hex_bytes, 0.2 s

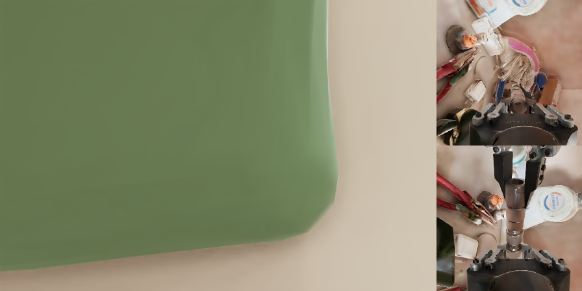R -51 1008 285, -80 53 -28, -55 -83 2, 26. L 8 966 223, -65 44 62, -21 -89 40, 26. Camera 1142, 0 97 24, 100 0 0

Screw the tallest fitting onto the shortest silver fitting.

800800800800800800FEB7FF8058117F0817A1BFFF
